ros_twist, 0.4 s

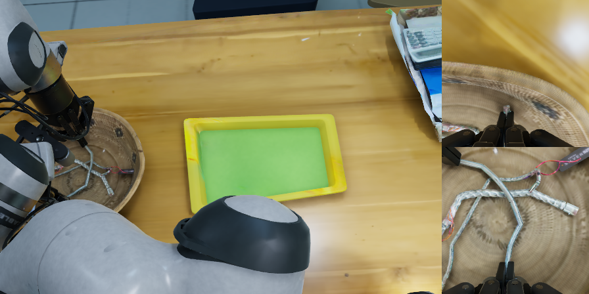R 390 358 22, 19 -14 -97, -59 -80 0, 6. L 529 335 24, -18 -15 -97, 63 -78 1, 5. Camera -10 -1 848, 52 3 -85, -3 -100 -6

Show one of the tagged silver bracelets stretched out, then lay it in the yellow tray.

right_twist: {linear: {x: -0.004, y: -0.053, z: 0.158}, angular: {x: -0.07, y: -0.09, z: 0.25}}
right_gripper: {position: 0.000}
left_twist: {linear: {x: 0.009, y: -0.021, z: 0.159}, angular: {x: -0.07, y: 0.09, z: 0.12}}
left_gripper: {position: 0.000}
